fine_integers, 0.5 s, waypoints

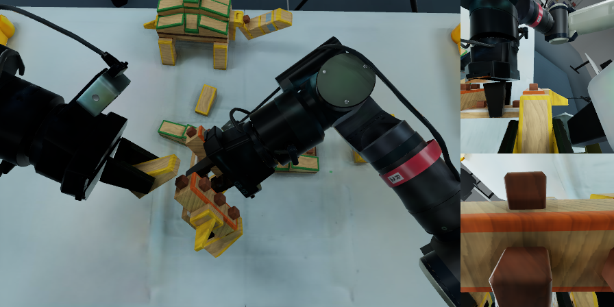R 239 41 184, -46 80 -39, -51 -60 -61, 31. L 232 102 277, -30 -88 -36, -76 -1 65, 31. Camera 154 0 623, 29 0 -96, 2 -100 1
23860,4108,18393,-20562,3267,8702,3137,23199,10159,27710,16539,-10382,3131,3113

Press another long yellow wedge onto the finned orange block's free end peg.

23707,4278,18561,-20520,3174,8748,0,22894,9559,27359,16708,-10416,3349,0
